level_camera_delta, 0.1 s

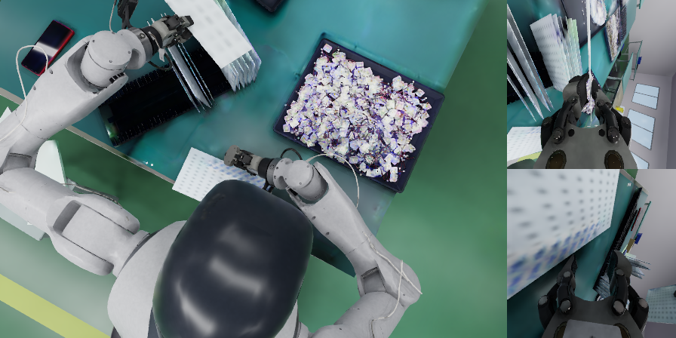R -55 1161 225, -75 58 32, -54 -81 22, 60. L -153 903 499, 55 54 64, 53 -81 23, 2. Camera 1195, 0 99 17, 100 0 0

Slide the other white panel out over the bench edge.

R485504481499500500501 L495487509480507513498
